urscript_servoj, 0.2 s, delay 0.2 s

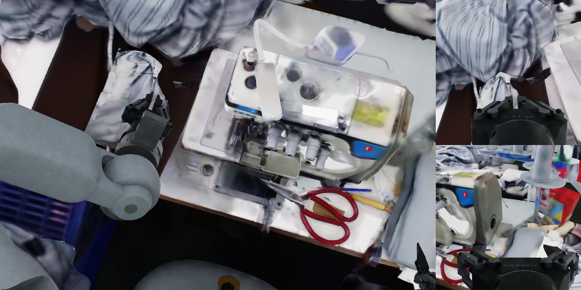R joints -120 73 71 136 20 -31 -38, 309 -327 187, 80 25 -55, 29 -96 0, 102. L joints 154 35 -66 -129 -100 -13 -72, 435 266 113, 72 18 -67, -3 -95 -30, 9. Camera 120 33 1145, 24 8 -97, 30 -95 0
servoj([-2.0920, 1.2703, 1.2322, 2.3706, 0.3549, -0.5434, -0.6628]) # right
rq_move(0) # right
servoj([2.6805, 0.6165, -1.1480, -2.2473, -1.7476, -0.2246, -1.2599]) # left
rq_move(232) # left

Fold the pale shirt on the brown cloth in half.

servoj([2.7010, 0.7408, -1.1172, -2.2081, -1.7892, -0.3078, -1.3103]) # left
rq_move(255) # left
